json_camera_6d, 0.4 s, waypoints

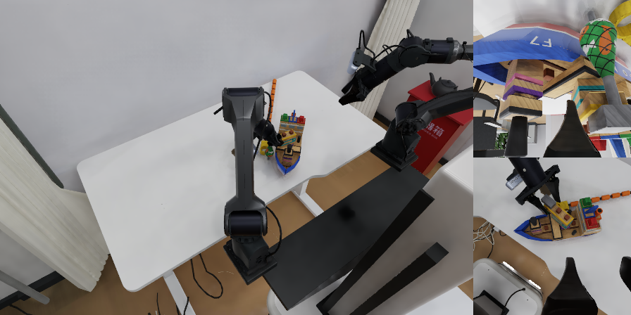R 339 -195 932, -52 37 77, 37 -71 60, 49. L 149 -72 1117, 58 30 76, -41 -69 59, 51. Camera 932, 0 -64 -77
{"right": {"position": [0.339, -0.195, 0.932], "rotation": [-0.771, -0.591, -0.236, 0.365, -0.714, 0.597], "gripper": 0.049}, "left": {"position": [0.149, -0.072, 1.117], "rotation": [-0.700, 0.658, 0.277, -0.413, -0.690, 0.594], "gripper": 0.051}}

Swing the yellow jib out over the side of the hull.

{"right": {"position": [0.339, -0.195, 0.932], "rotation": [-0.770, -0.592, -0.237, 0.365, -0.714, 0.597], "gripper": 0.050}, "left": {"position": [0.147, -0.067, 1.124], "rotation": [-0.702, 0.660, 0.267, -0.424, -0.689, 0.588], "gripper": 0.010}}
